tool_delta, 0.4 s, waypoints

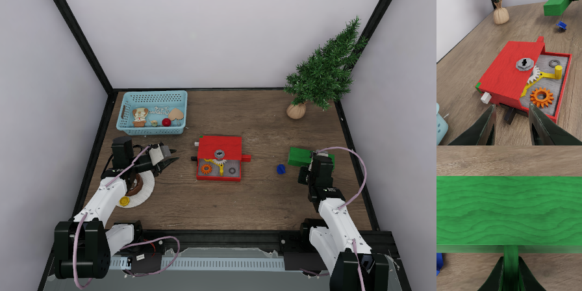R 338 876 423, 19 69 70, 97 -2 -24, 10. L -176 780 440, 82 35 45, 38 24 -89, 26. Camera 952, -2 85 52, 100 2 0

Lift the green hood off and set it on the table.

R520534520507506496490 L501501500500500500501
